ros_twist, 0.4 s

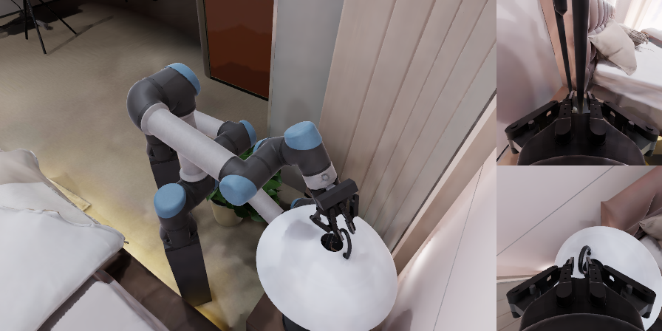R 421 -662 961, 31 -49 -82, -95 -9 -30, 26. L 426 -617 589, -45 -74 -51, -86 52 1, 26. Camera 45 -1008 1660, 22 66 -72, 95 -32 0

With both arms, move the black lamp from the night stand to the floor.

right_twist: {linear: {x: -0.001, y: 0.000, z: -0.001}, angular: {x: 0.00, y: 0.00, z: 0.00}}
right_gripper: {position: 0.000}
left_twist: {linear: {x: 0.000, y: 0.001, z: -0.002}, angular: {x: 0.01, y: 0.00, z: 0.00}}
left_gripper: {position: 0.000}
